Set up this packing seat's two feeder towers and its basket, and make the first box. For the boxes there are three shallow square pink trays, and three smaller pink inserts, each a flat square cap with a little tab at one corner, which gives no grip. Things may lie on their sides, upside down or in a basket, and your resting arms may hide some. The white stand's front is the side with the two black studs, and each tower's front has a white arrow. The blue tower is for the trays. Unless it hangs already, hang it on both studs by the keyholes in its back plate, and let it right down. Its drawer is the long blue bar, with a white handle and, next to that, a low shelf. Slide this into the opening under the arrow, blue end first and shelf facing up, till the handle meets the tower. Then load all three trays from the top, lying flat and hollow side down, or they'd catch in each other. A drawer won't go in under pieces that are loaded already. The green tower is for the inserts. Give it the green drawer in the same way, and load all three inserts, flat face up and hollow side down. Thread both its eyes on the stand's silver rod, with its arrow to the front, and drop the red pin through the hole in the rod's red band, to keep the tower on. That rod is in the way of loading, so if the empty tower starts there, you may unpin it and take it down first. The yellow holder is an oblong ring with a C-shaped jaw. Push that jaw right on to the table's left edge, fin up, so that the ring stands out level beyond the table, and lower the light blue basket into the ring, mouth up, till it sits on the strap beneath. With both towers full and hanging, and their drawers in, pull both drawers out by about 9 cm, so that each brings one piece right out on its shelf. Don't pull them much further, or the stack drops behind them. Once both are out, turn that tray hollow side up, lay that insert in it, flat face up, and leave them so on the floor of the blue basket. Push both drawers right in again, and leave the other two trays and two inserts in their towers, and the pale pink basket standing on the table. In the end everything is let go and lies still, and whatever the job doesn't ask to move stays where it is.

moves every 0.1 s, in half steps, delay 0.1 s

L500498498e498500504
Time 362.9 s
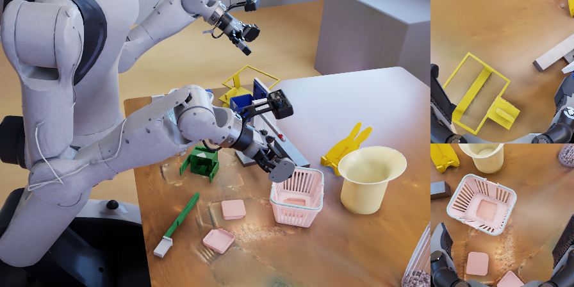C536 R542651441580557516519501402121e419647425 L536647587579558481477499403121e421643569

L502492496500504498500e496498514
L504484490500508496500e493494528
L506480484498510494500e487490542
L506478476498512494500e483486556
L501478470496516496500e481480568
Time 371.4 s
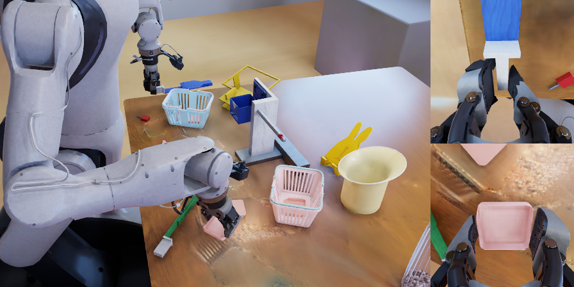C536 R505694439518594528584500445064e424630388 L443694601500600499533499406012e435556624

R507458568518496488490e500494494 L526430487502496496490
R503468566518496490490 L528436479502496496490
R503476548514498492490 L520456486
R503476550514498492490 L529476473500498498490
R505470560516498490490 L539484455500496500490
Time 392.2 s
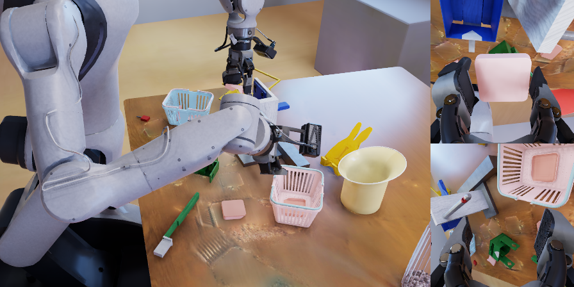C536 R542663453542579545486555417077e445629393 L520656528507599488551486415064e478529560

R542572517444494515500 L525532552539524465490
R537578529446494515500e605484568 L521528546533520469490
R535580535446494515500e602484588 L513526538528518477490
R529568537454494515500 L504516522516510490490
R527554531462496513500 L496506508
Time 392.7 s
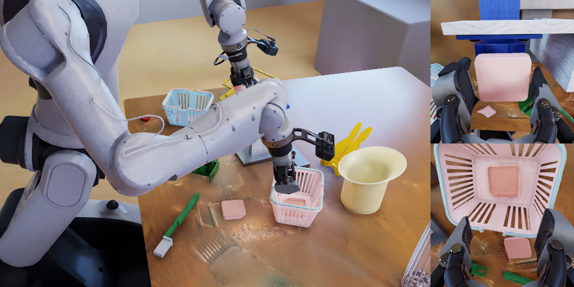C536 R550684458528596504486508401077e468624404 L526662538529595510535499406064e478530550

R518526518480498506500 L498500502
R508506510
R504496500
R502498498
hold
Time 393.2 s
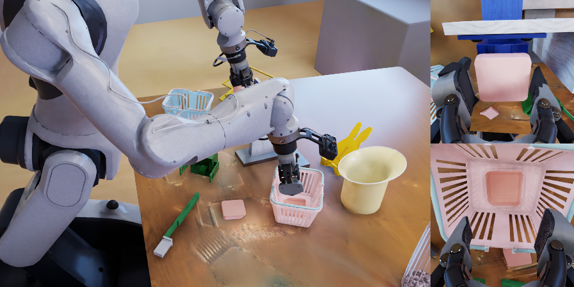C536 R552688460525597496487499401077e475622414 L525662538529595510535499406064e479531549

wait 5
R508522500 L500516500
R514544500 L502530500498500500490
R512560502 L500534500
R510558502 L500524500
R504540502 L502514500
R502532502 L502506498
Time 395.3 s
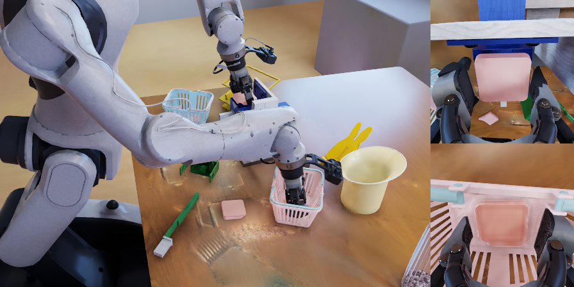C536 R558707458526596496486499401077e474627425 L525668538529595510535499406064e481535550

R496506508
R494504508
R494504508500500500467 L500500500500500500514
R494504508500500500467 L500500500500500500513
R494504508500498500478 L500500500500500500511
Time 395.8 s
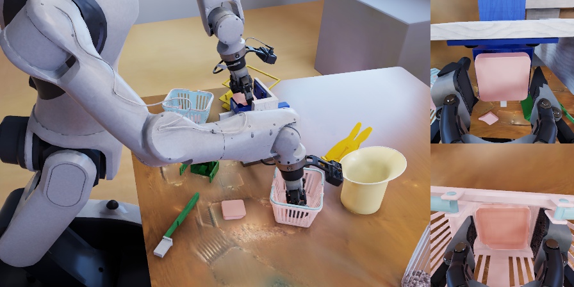C536 R558707458526596495485499401062e474627425 L525668538529595509535499406073e481535550

R494504508502498502484
R494506508502498502484
R494506508500498502484
R494504506
R494504506
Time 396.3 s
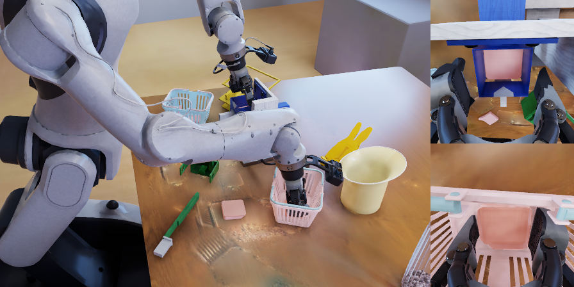C536 R558707458526596495486499401062e474627425 L525668538529595510535499406075e480534550

R494504506
R494504506
R494504506
R494504506
R494504506
R494504506
R494504506
R494504506
R494504506
R494504506
R494504506
R494504506
R494496502504498500490 L494472498
R494488498508498500490 L488442496
R492468494508498500490 L484432482484490514510
R490452488 L479440470471482527510
R492436490 L487446468465476531517
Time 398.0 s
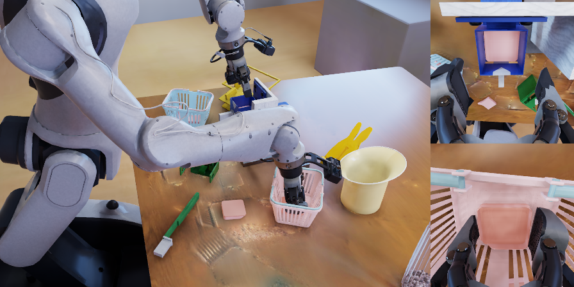C536 R556701459525597500487503401062e473626420 L521658535518598502540494409083e477528555

R492428488 L485454466465476533512
R498412488502500496490 L487458466463476533508
R502402488 L485460466463476533500
R494394500516502492490 L485460468463476535500
R486388514532502487490 L483460466463476535500
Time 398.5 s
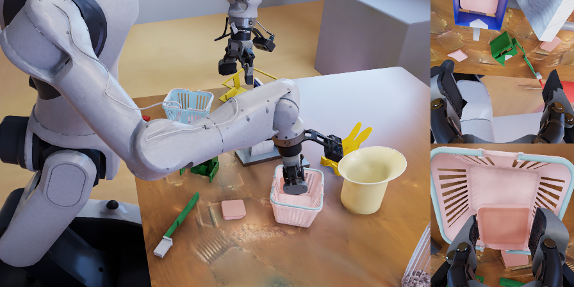C536 R554680458527596505487509401062e470625410 L516647526490595470562483423095e475528569

R465410529546504485490 L485462466463476535500
R449434539552506483490 L483462466465476535500
R437452545556506485490 L483462466465476535500
R435456547558504485490 L483462466463476535500
R435458547556504485490 L483462466463476535500
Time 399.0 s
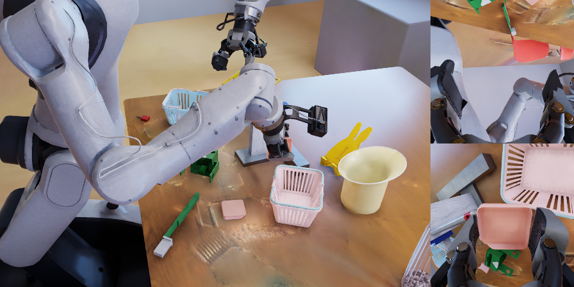C536 R543661470541579545489554416062e452633403 L511637518473574438582484445095e477534579

R433460549556506485490 L481462466463478535500
R433458551558506485490e367556559 L485468472469482531500
R433458551558506487490e367546571 L488474478474484525500
R433458553560506487490 L494486488486490512500
R435456551560506487490 L496496496496498504500
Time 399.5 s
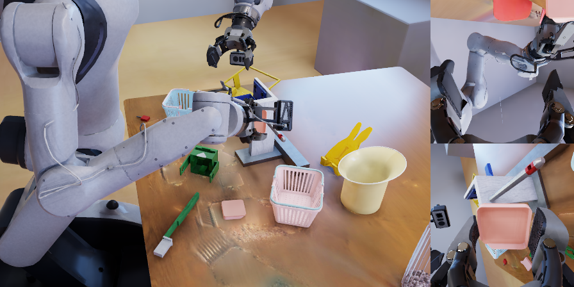C536 R527648484552540575500588453061e422644414 L508629512469550419592493461095e478541585

R435460549558506489490
R437458549558506487490
R439460547558506487490
R439462547558506489490
R453472537550504493490
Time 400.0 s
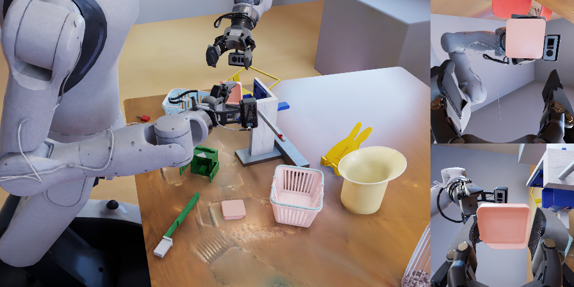C536 R511635496557490582514599503061e400644429 L508629512469550419592493461095e478541585

R465480529544504493490
R484492514522502496490
R494504506506500502490
hold
hold
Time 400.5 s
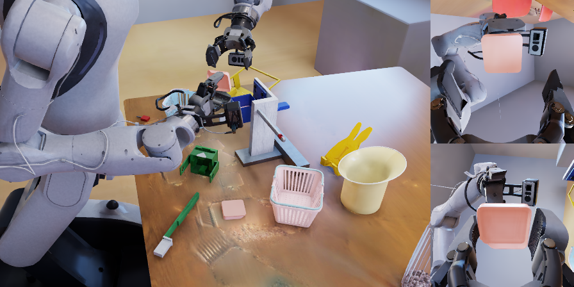C536 R507633500557473577517596521061e394642436 L508629512469550419592493460095e478541585

hold
L490508480500496502500
L483516466
L479514468500498502500
L486512476
L490512476
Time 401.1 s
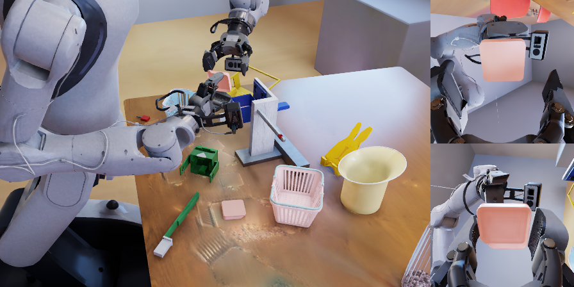C536 R507633500557473577517596521061e394642436 L506632506471550418593493463095e479541583

L490512478
L490510482
L492508486
L496506490
L496506490
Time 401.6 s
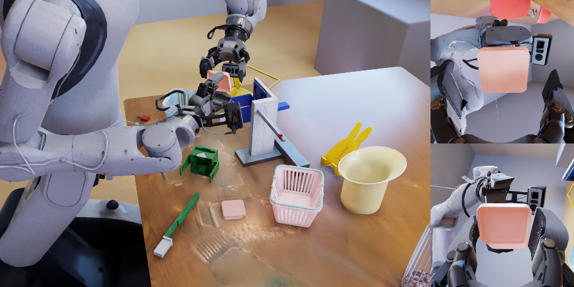C536 R507633500557473577517596521061e394642436 L504634502470550418592494462095e481542581

L496506490
L494506488
L494506488
L496504492
L498502498
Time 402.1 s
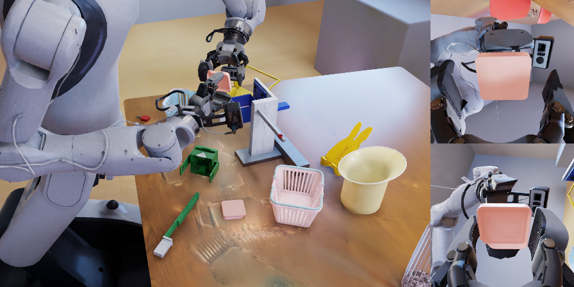C536 R507633500557473577517596521061e394642436 L503635500470550418592494462095e481543580

L500502500500498500460
L500502500500498500460
L498500500500498500461
L500500500500500500480
L498500500500500500483
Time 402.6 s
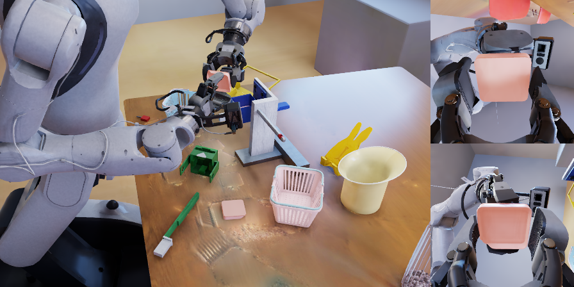C536 R507633500557473577516596521061e394641436 L503636500471550418593493463063e481543580

L500500500500500500483
L500500500500500500483
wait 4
R500500500500500500516
R500500500500500500516
R500500500500500500513
hold
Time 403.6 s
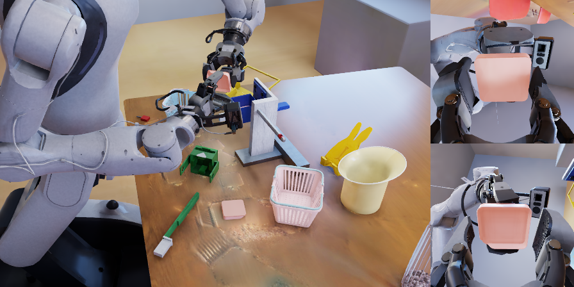C536 R507633499557473577516596521075e393641436 L503636500471550418593493463063e481543580

hold
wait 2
R484508478
R467516455
R455538449488496494493
R451550455476490486493
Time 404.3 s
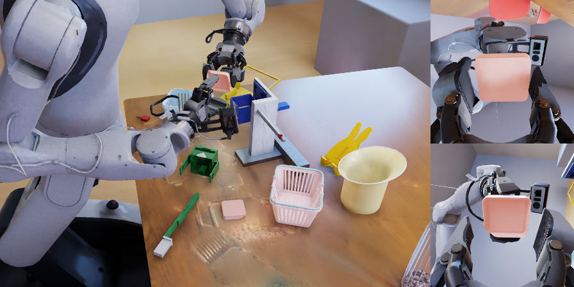C536 R502635493556473578519596520074e391640432 L503636500471550418593493463063e481542580

R459560471464486479476 L508512516512508490490
R468566487455482473479 L517522532524514480490
R472564493453480471475 L529528543533520469490
R474562493453482469486 L533532549537524463490
R474562493453482471492 L535532551537526461490
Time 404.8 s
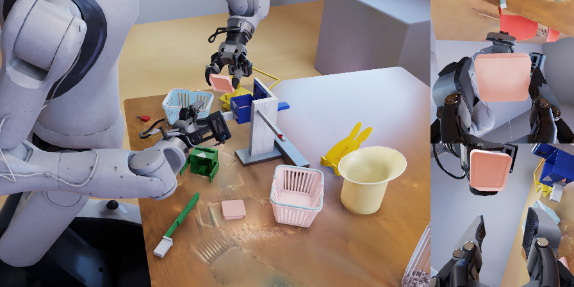C536 R493650489540493592541590489040e392639421 L507642508472571435584486448063e480538575

R472560493455480471500 L533532551537524463490
R472558493455480469500 L531534551537524465490
R474558493453482469500 L529534549537526465490
R474556493455482471500 L529532549537526465490
R474554493457482471500 L529532551537524465490
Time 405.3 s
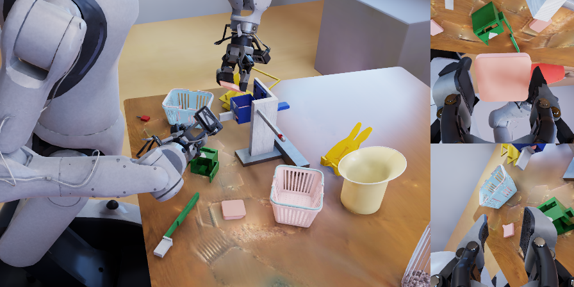C536 R486667487525527593569562463039e393638415 L516652522491595471562483424063e478531564

R472556493455480471500 L527532551539524465490
R470554495455480471500 L527532551539526465490
R472552497457482471500e490486476 L527532549537526465490
R472552499459482471500e491482466 L527534551537524465490
R466556495455478471500 L519530546533522471490
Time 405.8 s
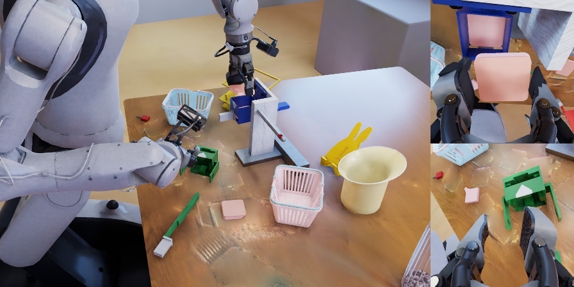C536 R480680486523553582586528458039e391636412 L524659533518598501542493409062e477529554

R466556495455480473500 L513524536528518477490
R470544499466484477500e499482462 L504514520514510490490
R474536503472486481500e509482450 L498506508e504506506
R480524498482488490500 Le504502514
R490506502496494498500
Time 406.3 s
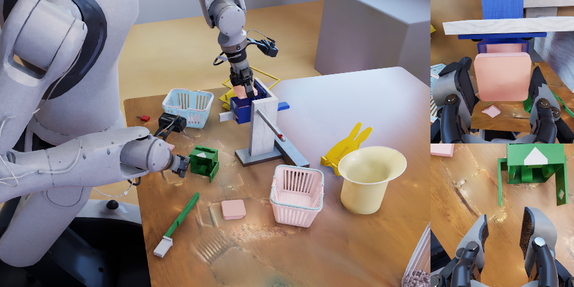C536 R474691485525571566594500465039e391633406 L525662538527596511534501406062e478530548

hold
hold
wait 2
R506514516 L502516500
R513524530 L502528498
R511520530 L500526498
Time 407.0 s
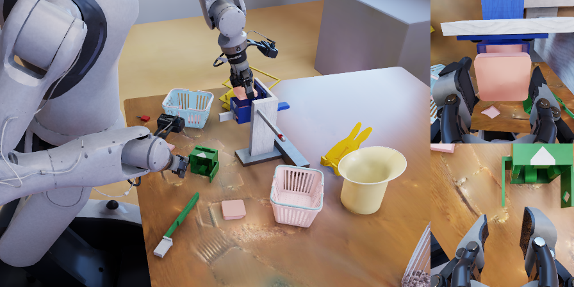C536 R476694488525571566594499466039e393634406 L525665538527596510534501406062e479532549

R508518524e522512500 L500516500
R508520520e522510496 L502512502
R504520516 L502510502
R504516514 L502508500
R504512514 L502506500
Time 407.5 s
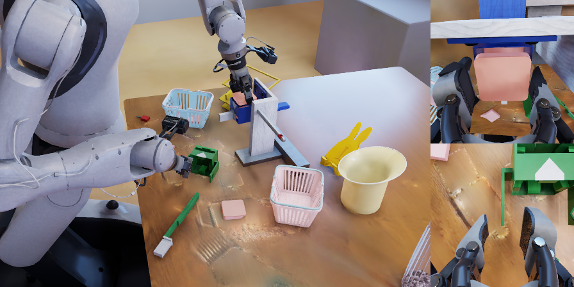C536 R477697492525571566594499466039e397637408 L525668538527596510534501406062e481534549

R504506508 L502504500e504506510
R502506508 Le504504512
R502510508
R502512510
R504510510
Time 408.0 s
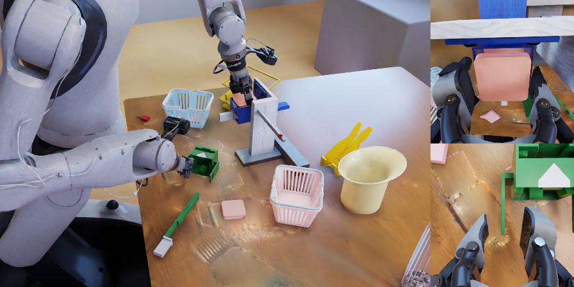C536 R478700494525571566594499466039e398638409 L525669538527596511534501406062e482535550

R502504506e508502496
Re506500494
R500502500500500500461 L502500500500500500514
R500502502500500500461 L502500500500500500513
R500502500500500500474 L500500500500500500511
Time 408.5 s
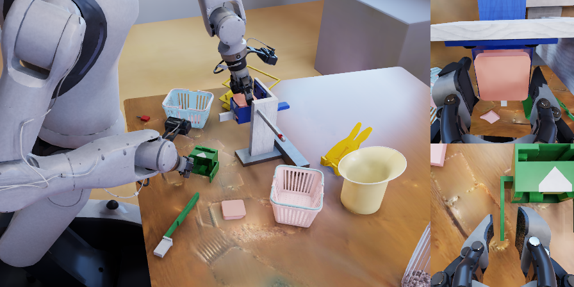C536 R478700495525570567594499466006e399639409 L526668538527596511534501406072e482535550

R500502500500500500494
hold
hold
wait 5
R500470498 L496480498
R500438498 L492460496
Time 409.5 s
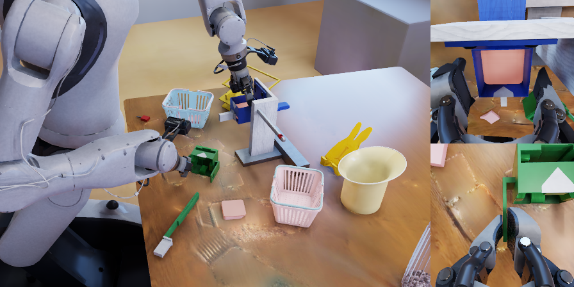C536 R478699494524571566594500466004e399638409 L525668538527596511534501406074e481534550

R504406504500496494496 L494452496
R506392512502492488496 L494456496
R510424512495476474496 L498474498
R514460512489462464496 L500490498
R516482510485456460496e571494441
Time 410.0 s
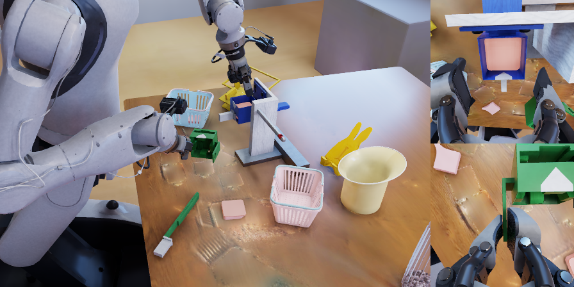C536 R479684494525572565597484481004e402637405 L524660537527596511534501406074e477528550

R516484512485456460496e581488436
R514490506483456460496
R514492506483456460496
R514490510485456462496
R514490510485456462496e581474456
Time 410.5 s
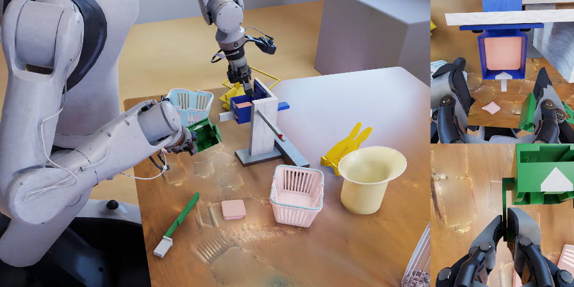C536 R483683495525573563585452522004e419634394 L524660537527596511534501406074e477528550

R516490508485456460496e585468458
R516490506483456460496
R516490506485458460496
R514488510485458460496
R516490508485458460496e568468483
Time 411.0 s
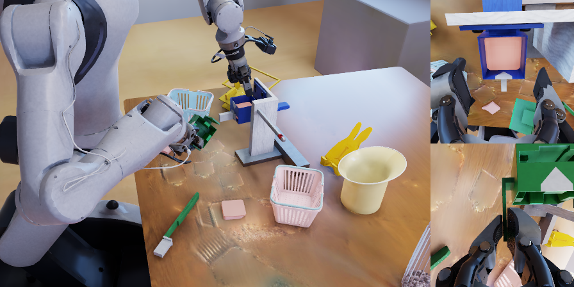C536 R486683496527574562549434558004e435628387 L524660537527596511534501406074e477528550

R516490510485456462496e570466487
R518490508483456460496
R518488508485458460496
R514488510485458462496
R516490510485458462496
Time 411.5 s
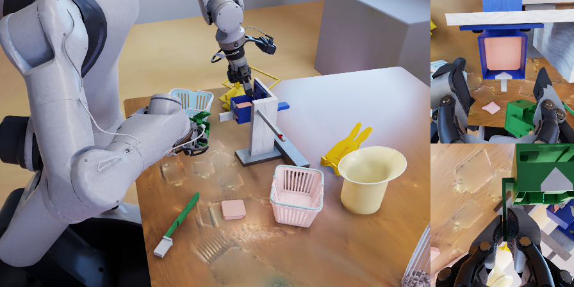C536 R490682497528574561500437578004e449620385 L524660537527596511534501406074e477528550

R516490512485456460496
R516488510485456460496e564452503
R514490510485458460496e572444505
R520488510485458458496
R518488512485456460496
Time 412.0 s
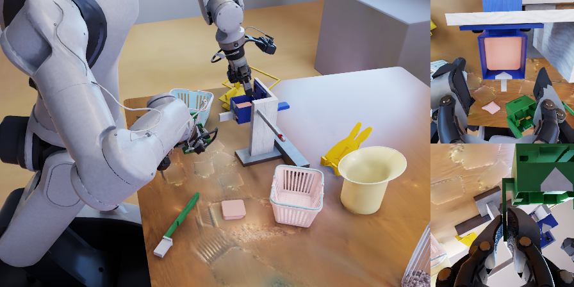C536 R493682498530573561452457576004e465608387 L524660537527596511534501406074e477528550

R518486512483454458496
R524484510483454456496
R520486512483454458496
R516500510483458462496
R512512510485460464496
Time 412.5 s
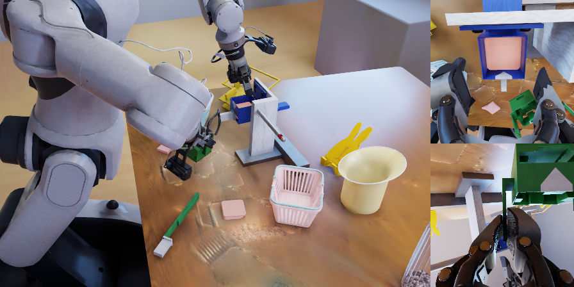C536 R498682499532572562418489556004e485588399 L524660537527596511534501406074e477528550

R506534508492476478496e544466585
R500548508498490492496e525504564
R494534506
R490512506
R494498506
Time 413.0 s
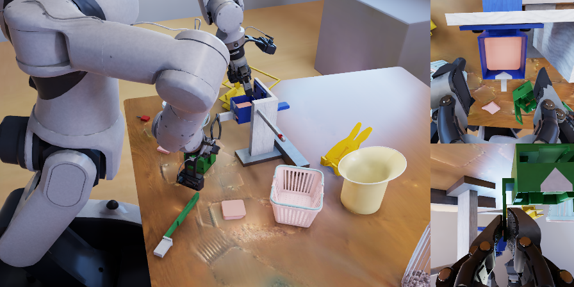C536 R499689499533571562412500547004e492583412 L524660537527596511534501406074e477528550

R496496506
R496496506
R496496506
R496496506
R496496504
R496498504
R498498504
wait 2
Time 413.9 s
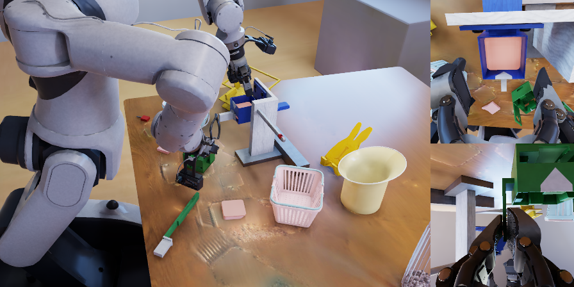C536 R499689500532571562412499547004e492582414 L524660537527596511534501406074e477528550

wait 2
R500504500498500502496
R502510500496498504496
R504510500496498504496e513480534
R506508500e513476542
R504508502496498500496
R502508498
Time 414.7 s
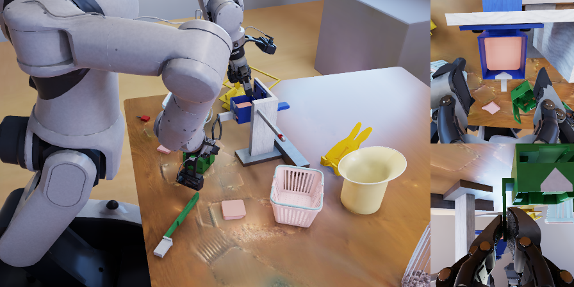C536 R499691501530573561411497546004e494580418 L524660537527596511534501406074e477528550

R502504498
R502502498
hold
R502502498
R504502496
R502502498
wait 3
R500500498500500500518 L495490532498492500470
R500500498500500500518 L489482564496486500470
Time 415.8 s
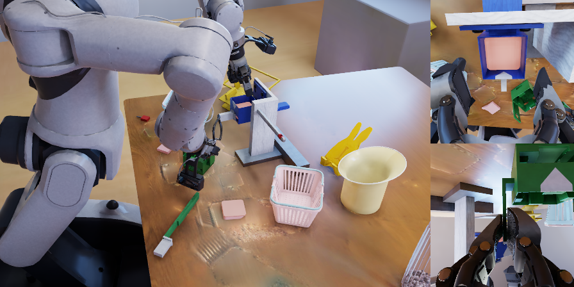C536 R499691501530574561411498546007e494578419 L523659539527596510535500406065e476527553

R492478480500500500514e504462512 L486486598496478502479
R481458460e500436506 L482494610496476502495
R487462438494510504532 L480514614496474502500
R499474426490524510532 L480532612496476502500
R518496422486540516540 L478550608498478504500
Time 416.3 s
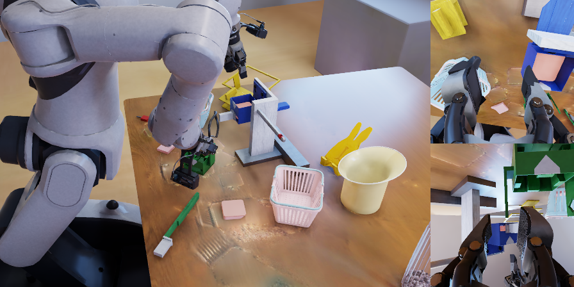C536 R497684491532576557415496553047e493571417 L519660564524596511553497415045e475527566

R529514425482548520540e487490464 L480562604500478504500
R533520429484550522537e489500470 L484572594502480504500
R531520431484550522520 L484580588502482504500
R537522429484552520507 L485572572502486502500e523564546
R535522433484550520500 L487562560502488502500e515554540
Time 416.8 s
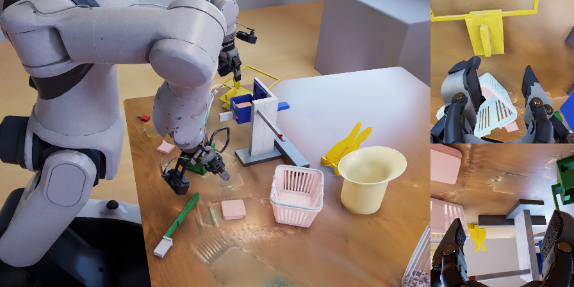C536 R505689473535589529448493585094e490569408 L515677586519597515566498425045e480537576

R533524429484550520500 L493534532500494502500
R533522429484550520500 L498512512
R527520439486544518500
R523516452488536514500
R511510474494520508500
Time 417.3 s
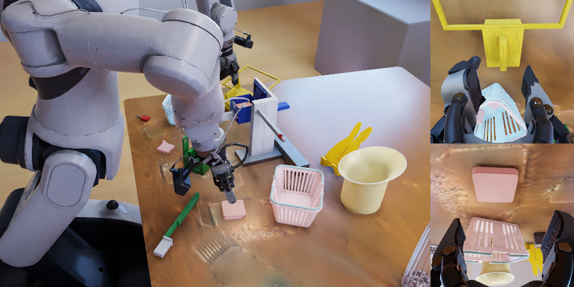C536 R512693458527596505486499599094e489572405 L514681590518597516568499427045e481543580

R504506490498506504500e502496506
R496504494e502494506
R498502494
R498502496
R498502496
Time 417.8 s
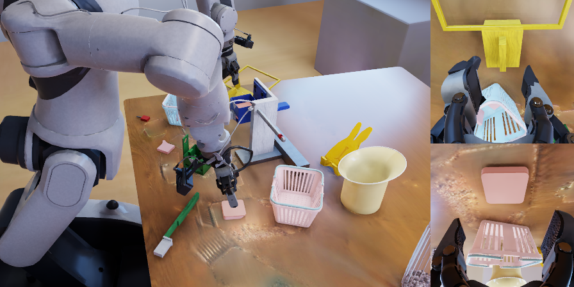C536 R512694457525597503488500599094e489573406 L515681590518597516568499427045e482544580

R498502496
R498502496
R498502496
R496502496
R498502498
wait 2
R504524500 L504522504
R508542502500500498500 L506540506
R504538502 L502534506500500502500
R502534502 L502528504
R506530502 L504526504
R506528500e508514520 L502526504
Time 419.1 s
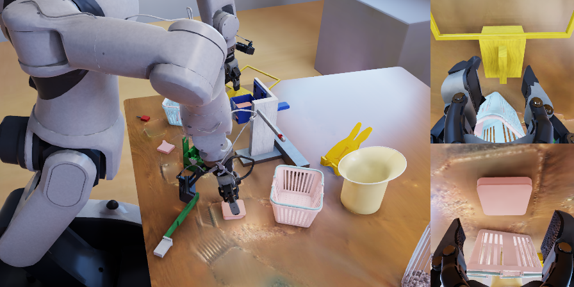C536 R514702457526596503489500599094e491577408 L516689591517597515568500427045e484550580

R504524500e506510518 L504520504
R504518498 L502516502
R500512500 L502508500
R500512500 L502508500
R502512500 L504510502
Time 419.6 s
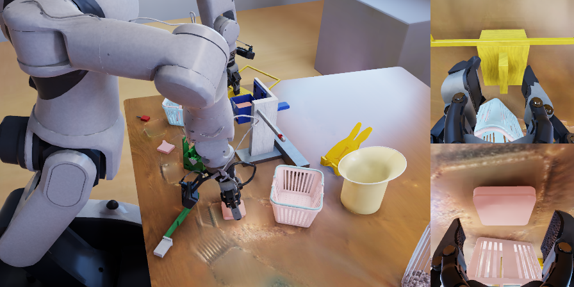C536 R515706458526596503489500599094e492580411 L517692592517597516568500427045e485554580

R502514500 L500512502
R500516500 L502512502
R498512498 L502508500
R498506498
hold
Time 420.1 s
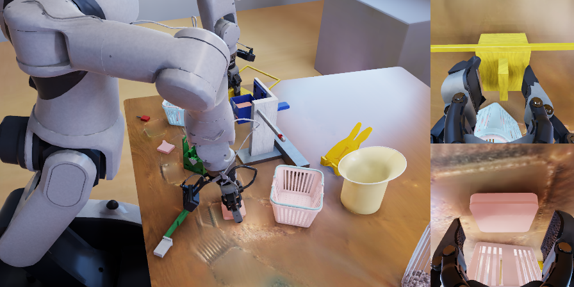C536 R516708458526596503489500599094e492582412 L517694592517597516568500427045e486556581

R498502500500500500460 L500500500500500500460
R498502500500500500460 L500500500500500500460
R498500500500500500462 L500500500500500500467
R500500500500500500481 L500500500500500500487
R500500498500500500482 L500500500500500500490
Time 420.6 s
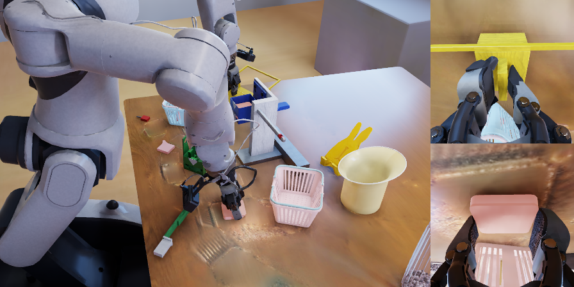C536 R516708458526596503489500599064e492580411 L517694592517597515568500427011e485554581

R500500500500500500482 L500500500500500500490
L500500500500500500490
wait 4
R500468498 L500468500
R500436498 L500438500
R490412520500498498490 L496428520498490500490
R479406542500494498490 L487436536496482502490
R463412571502490496490 L463470569494464504490
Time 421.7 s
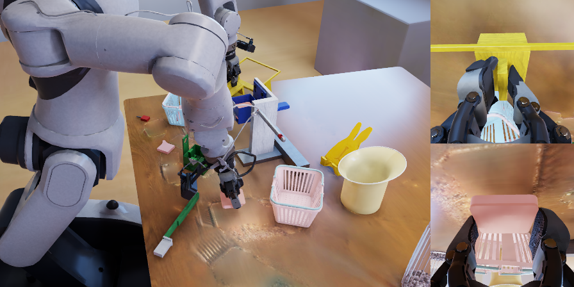C536 R513694461526596503487501599064e492572411 L515683595515598515572499430011e481547584

R458420581500488494490 L446498589490452504490
R456428595500486496490e513454564 L430510601490444504490
R462430601500486496490e516446582 L430506597490444504490
R480432604500484494490 L426502592490446504490
R486438608500486496490 L420498590490448502490e437502573
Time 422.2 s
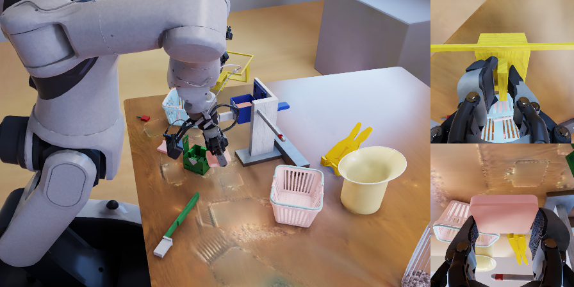C536 R504676482529596504478502598064e493562423 L499683617505599510595498469011e471546599

R498446612500488496490e500460594 L414498582490448502490e431500569
R508450616500488496490e492452604 L412498576488446500490
R524454616500488496490 L415518568490450500490
R532460615502492498490 L415536566492452500490
R546472613502494498490e476478597 L433572543492466500490
